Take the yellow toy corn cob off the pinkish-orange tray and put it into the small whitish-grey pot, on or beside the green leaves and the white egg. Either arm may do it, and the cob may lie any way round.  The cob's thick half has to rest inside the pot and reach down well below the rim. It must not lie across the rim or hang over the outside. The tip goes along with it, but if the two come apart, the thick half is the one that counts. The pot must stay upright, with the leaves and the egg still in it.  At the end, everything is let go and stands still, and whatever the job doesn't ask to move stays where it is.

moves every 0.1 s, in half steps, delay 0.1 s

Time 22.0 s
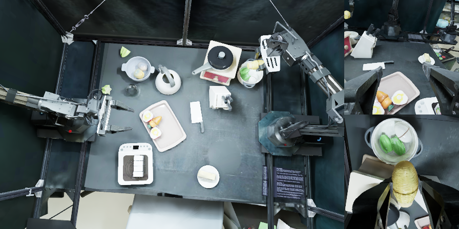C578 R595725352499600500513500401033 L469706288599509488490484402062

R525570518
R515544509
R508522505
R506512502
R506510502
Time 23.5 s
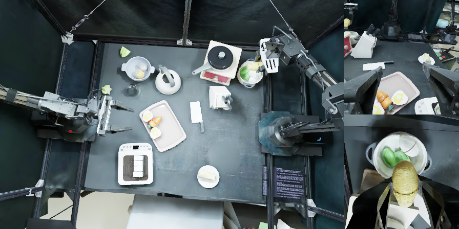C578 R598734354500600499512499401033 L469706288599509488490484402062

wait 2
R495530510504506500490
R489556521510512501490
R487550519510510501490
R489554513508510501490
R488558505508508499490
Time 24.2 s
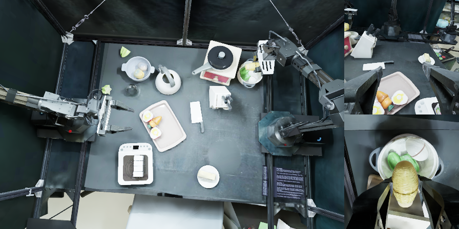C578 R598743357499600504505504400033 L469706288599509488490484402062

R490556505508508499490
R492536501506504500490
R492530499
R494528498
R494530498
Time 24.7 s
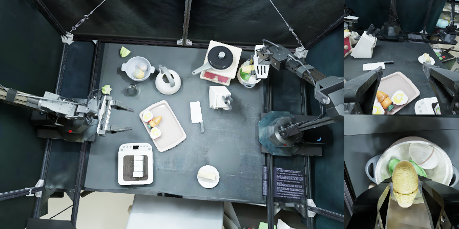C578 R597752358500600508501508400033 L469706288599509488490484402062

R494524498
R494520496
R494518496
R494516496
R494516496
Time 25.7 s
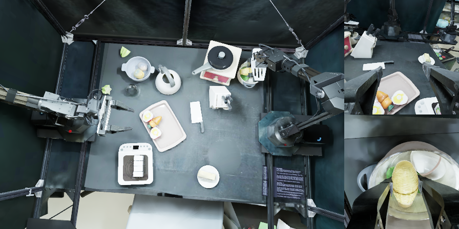C578 R597759358500600508501508400033 L469706288599509488490484402062

R494500496
R494500496
R494500496
R494500496
R494500496
R494500496
R494500496
R494500496
R494500496
R494500496500498500514
R494500496500498500510
R496500498500500502506
R496500498
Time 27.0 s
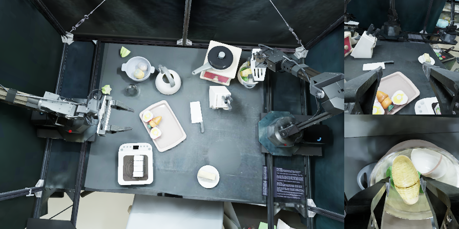C578 R597759358500600508501508400042 L469706288599509488490484402062

hold
hold
R500466496
R502430494
R502402496
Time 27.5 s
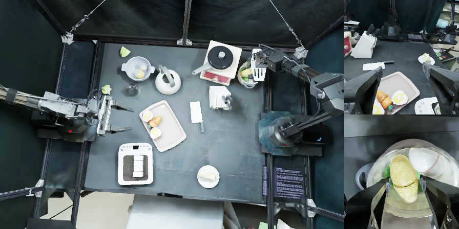C578 R597755356500600506501506400042 L469706288599509488490484402062

R502394498
R505394492
R509394487
R507428491
R504462502
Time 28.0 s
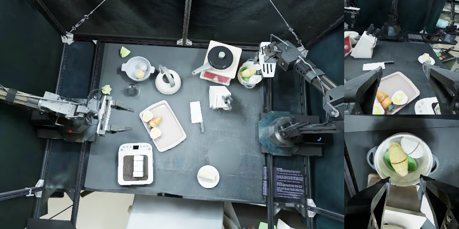C578 R599736353500600506502506400042 L469706288599509488490484402062

R500482506
R501486508
R499488508
R499488510
R499488510
R499488510
R499488510
R501488508
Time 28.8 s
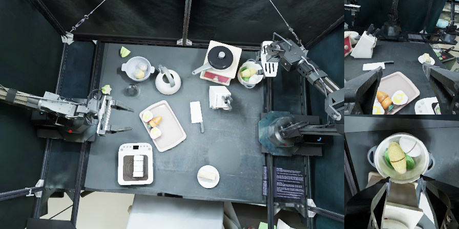C578 R599735353500600506502506400042 L469706288599509488490484402062

R498490506
R500494502
R500494502
R500496502
hold
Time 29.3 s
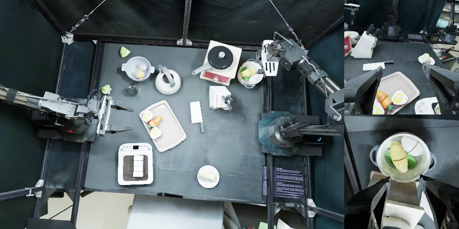C578 R599734353499600507502507400042 L469706288599509488490484402062

hold
hold
hold
hold
hold
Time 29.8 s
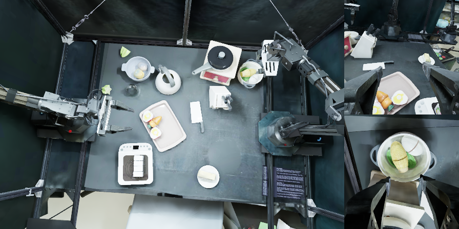C578 R599734354499600507502507400042 L469706288599509488490484402062

hold
hold
hold
hold
hold
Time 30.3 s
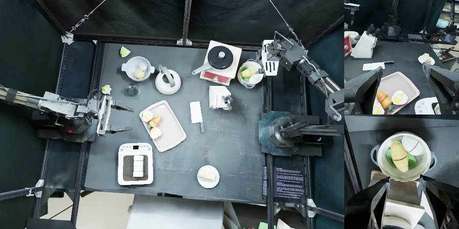C578 R599733354499600507501507400042 L469706288599509488490484402062

done
